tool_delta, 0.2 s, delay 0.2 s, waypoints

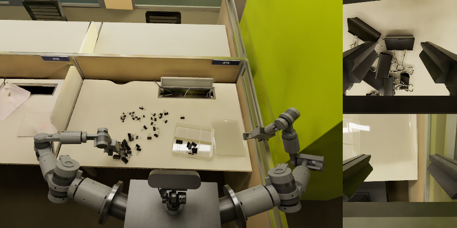R 506 1165 562, -2 97 24, 100 4 -7, 74. L -379 1384 545, 0 100 -1, -99 0 12, 60. Camera 1437, 1 84 54, 100 -1 0

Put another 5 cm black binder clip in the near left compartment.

R500500500500500500500 L495501525500499500499
